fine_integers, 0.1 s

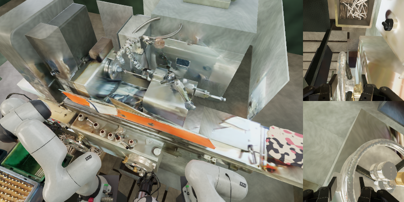R 115 -9 -92, 84 -16 -51, -2 94 -34, 44. L 370 670 -43, -6 -50 -86, 96 -27 8, 48. Camera -146 -50 1169, 57 2 -82, 2 -100 -2
11464,-941,-9207,-2245,21156,-3550,4352,36979,67020,-4318,21809,16191,-5089,4814

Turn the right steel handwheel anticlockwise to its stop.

11487,-896,-9039,-2210,21120,-3470,4413,35298,68250,-4802,22147,16290,-5820,4814
